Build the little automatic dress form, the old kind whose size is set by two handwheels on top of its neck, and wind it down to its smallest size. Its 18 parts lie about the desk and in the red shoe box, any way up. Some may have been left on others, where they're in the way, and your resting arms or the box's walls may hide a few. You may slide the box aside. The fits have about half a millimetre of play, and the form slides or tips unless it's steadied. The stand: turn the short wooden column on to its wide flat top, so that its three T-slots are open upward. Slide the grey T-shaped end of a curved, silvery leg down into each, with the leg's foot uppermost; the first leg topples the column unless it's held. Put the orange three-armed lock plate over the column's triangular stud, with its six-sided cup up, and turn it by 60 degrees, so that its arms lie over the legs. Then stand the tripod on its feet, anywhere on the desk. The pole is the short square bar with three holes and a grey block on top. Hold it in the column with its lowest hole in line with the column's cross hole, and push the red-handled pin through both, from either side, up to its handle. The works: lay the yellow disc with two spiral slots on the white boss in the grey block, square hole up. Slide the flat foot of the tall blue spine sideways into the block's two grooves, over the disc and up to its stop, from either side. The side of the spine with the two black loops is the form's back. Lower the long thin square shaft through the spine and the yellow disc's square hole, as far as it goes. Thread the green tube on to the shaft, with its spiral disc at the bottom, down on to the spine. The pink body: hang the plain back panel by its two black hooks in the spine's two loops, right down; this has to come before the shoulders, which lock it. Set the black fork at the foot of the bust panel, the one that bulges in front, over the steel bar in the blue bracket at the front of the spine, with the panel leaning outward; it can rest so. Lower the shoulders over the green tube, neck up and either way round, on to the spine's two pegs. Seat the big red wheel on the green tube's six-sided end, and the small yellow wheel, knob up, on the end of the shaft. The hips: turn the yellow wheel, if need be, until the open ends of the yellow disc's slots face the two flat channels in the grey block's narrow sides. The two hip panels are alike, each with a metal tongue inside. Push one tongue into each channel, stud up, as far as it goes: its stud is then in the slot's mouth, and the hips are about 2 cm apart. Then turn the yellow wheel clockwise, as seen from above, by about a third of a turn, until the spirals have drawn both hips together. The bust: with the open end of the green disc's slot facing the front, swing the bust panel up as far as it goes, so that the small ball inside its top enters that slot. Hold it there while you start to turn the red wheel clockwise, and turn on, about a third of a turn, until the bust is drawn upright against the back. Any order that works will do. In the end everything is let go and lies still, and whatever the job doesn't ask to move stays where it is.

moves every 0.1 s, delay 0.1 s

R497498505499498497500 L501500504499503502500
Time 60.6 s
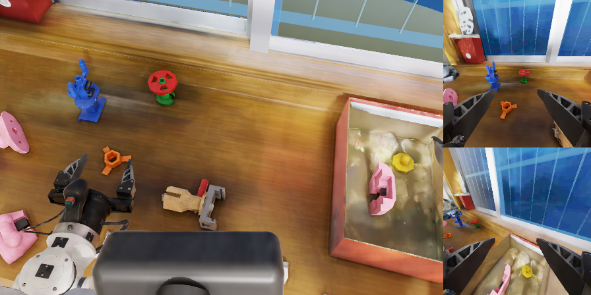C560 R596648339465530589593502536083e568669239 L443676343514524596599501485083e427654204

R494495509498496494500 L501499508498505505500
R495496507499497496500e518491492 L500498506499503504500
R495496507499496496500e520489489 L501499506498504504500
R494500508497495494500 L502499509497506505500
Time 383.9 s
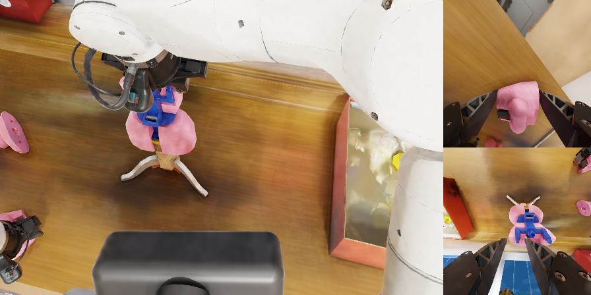C560 R478633354507596528402502520038e536547294 L392710312485597520418499443069e376582263

R501499499501498501507 L505490500498498499490
R502498499501497501507 L508489501497496498490
R502497499501497500500 L508486504498496498490
R501498499501497501500 L508487502498496498490
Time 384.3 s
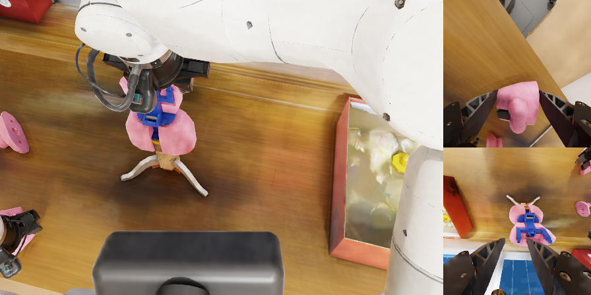C560 R479632354506595529402501518044e537547294 L394706313486598517420499440069e377578263

R501498498501496501500 L507487502498496498490
R501498498501497500500 L506490502498496498490
R502496497501495501500 L508491503497495498490
R503494497502492502500 L511491503496494497490
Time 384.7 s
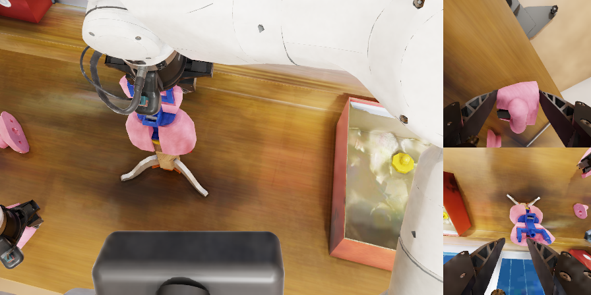C560 R479631354504595531401500513044e540546293 L396701313488599512425499434069e378576262

R504494496502492502500 L512491505496493497490
R504495495502492501500 L511491505496492497490
R503496497502494501500 L508495503498495498490
R503496497502494501500 L508495503498496498490
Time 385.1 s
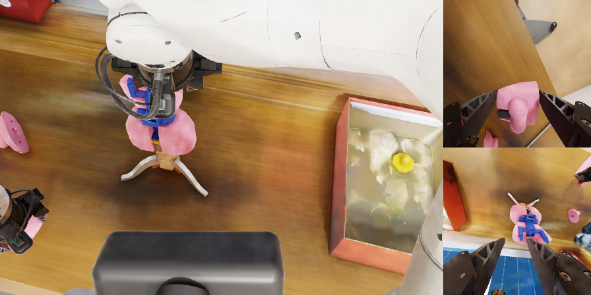C560 R481629352498594533400497502044e546544290 L401697314491599505432497427069e377577262

R503495496502492502500 L511493502496493497490
R504495495502491502500 L512492504496492497490
R504495495502491502500 L511492504496492497490
R502497497501494501500 L507495503498496498490e500502503
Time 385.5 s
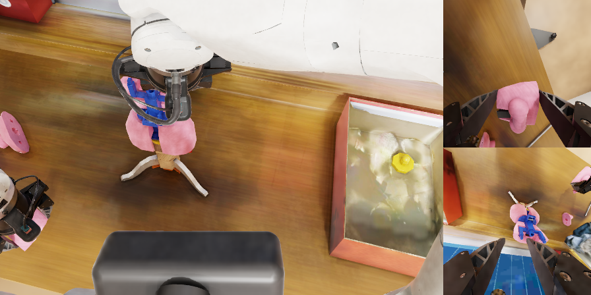C560 R482627351492593536401495490044e552543288 L405694315495600499439496421069e376580262

R503497497501495501500 L507495503498496498490e500502504
R503497496502492502500 L509493502496493497490
R504496495503491502500 L511492504495492496490
R505496494502491502500 L511493504495492497490
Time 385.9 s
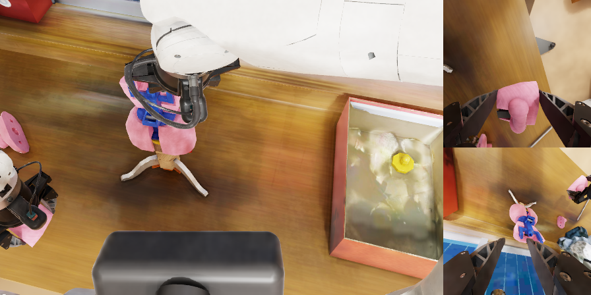C560 R484626350486592537402493480044e557543287 L409692316499600493446494416069e376582263

R503497496501495501500 L507496503498495498490
R502498497501495501500 L507496502498495498490
R503498496502492501500 L510493502496493497490
R505497495502491502500 L512492503495492497490
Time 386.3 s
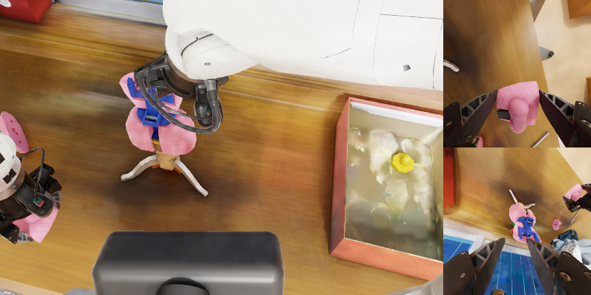C560 R485625348481591538405492471044e563544285 L413689317504599488453491412069e375585265

R504497495502491502500 L511493503495492497490
R502499497501495501500 L505496502497496498490
R502499496501495501500 L505496502497495498490
R503499495502492502500 L510494501496493497490
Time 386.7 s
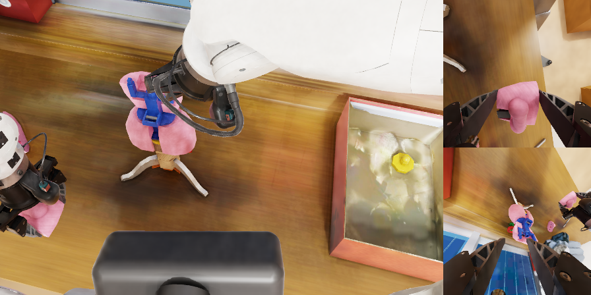C560 R487623347475589538408491461044e569546284 L417687317509598483462488408069e376585268

R504499495502491502500 L511492503496492498490
R504500494502491502500 L511492503495492498490
R504500494502491502500 L511492504495492497490
R504500494501491502500 L510493503495492497490
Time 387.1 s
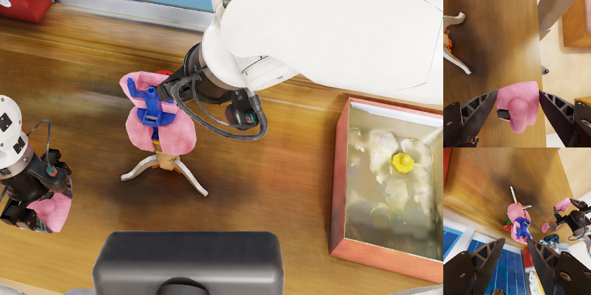C560 R488622345468587538414491449044e576549283 L422683318516596478472483405069e377583271

R504500494501491502500 L510493503495492497490
R504500495502491502500 L511493503496492497490
R504501494502491502500 L511493503496492497490
R504502494502491502500 L511493503495492497490
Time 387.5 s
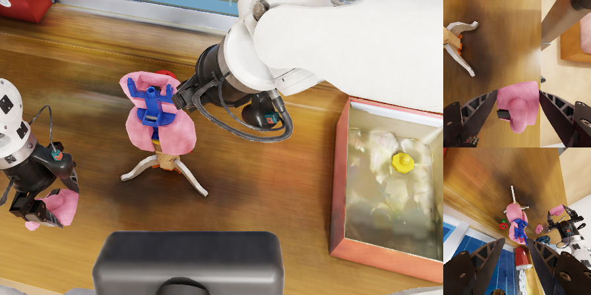C560 R490622344461585536422490438044e584554282 L427680320524594474483478404069e379583274

R504502494502491502500 L511492503495492497490
R504501494501491502500 L510493503495493497490
R504501494501491502500 L511493503495493497490
R504502495502491502500 L511493503495492497490
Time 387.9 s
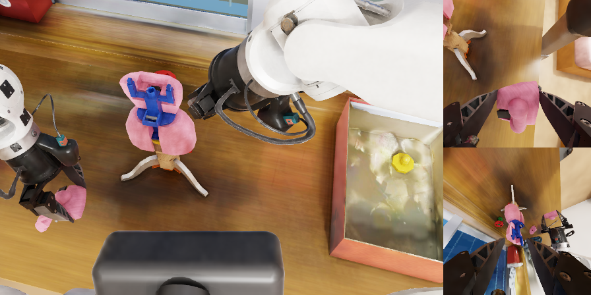C560 R492622342454582533432491428044e590560281 L432677321531590471492472404069e380582277

R504503494502491502500e511509495 L512493503495492497490
R504503494501491502500e509506494 L511493503496492497490
R506502496502491501500 L511493503496492497490
R506502496502491502500 L512493503495492496490e503497504
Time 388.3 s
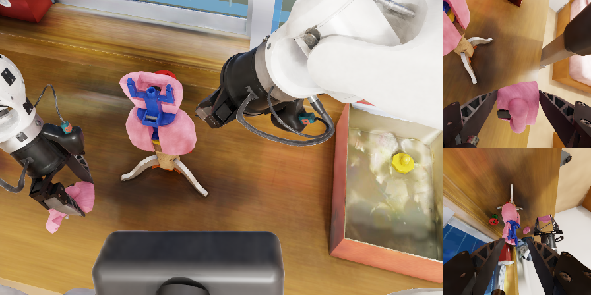C560 R494622340447580529442492419044e595564280 L437674322539587469502465406069e381582279

R505503494501491502500 L512494504495492496490e503497505
R504503494501492502500e506505494 L510495504496492497490
R504503495502492502500e505502493 L510494503496492497490
R506504496502491501500 L512493503495492497490
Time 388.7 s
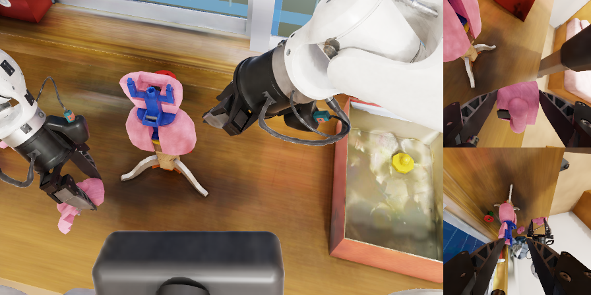C560 R495623337442577524454493412044e599568278 L442671323547582468511458410069e382581280

R505504495502491502500 L512493504495491497490
R505504496501492502500 L511494504496492497490
R505505495501492502500 L511494503496492497490
R505505496502492502500e504503495 L512494503495492496490
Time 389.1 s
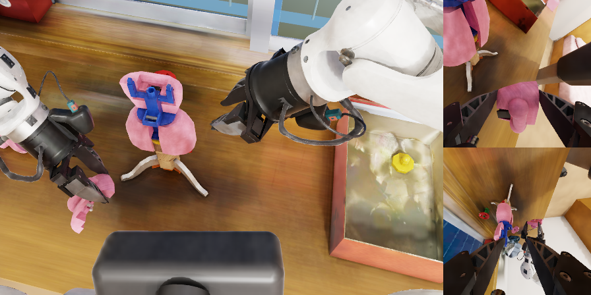C560 R497624335437575519466495406044e602571276 L447668324555578469520452415069e382582281

R505505495502491502500e503502495 L512494503495492496490
R506504497502492501500 L510495504496492497490
R506504497502492502500 L511494504496492497490
R505505496502491502500 L512494503495492496490
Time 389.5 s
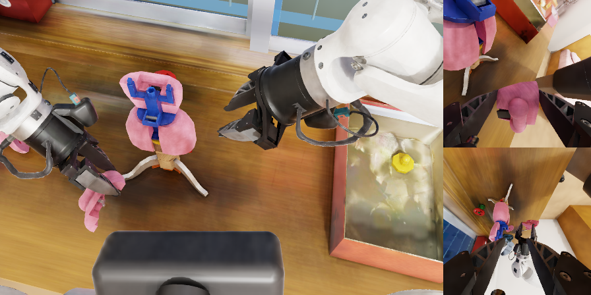C560 R499625334433573513479498402044e603573275 L452666326562573471527445421069e382583281

R506507495501491502500 L513494503495492496490
R505506496501492502500 L511495503496492497490
R505507497501492502500 L511494502496492497490
R505507496502491502500 L513494502495492496490
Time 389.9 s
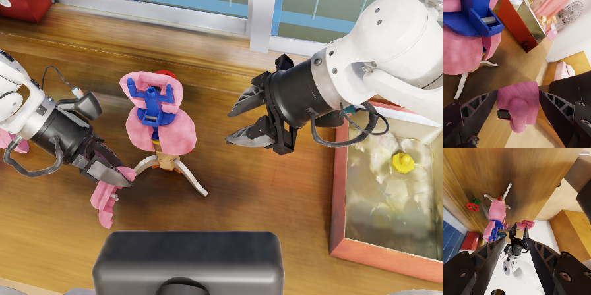C560 R501627332429571506492501400044e604575274 L457663327569568474534438429069e381584281

R506508495502491502500 L513494502495492496490
R506507496501493501500 L511495501495493496490
R506507496501492501500 L512495501495493496490
R505508496502491502500 L513495503495492496490e501497500
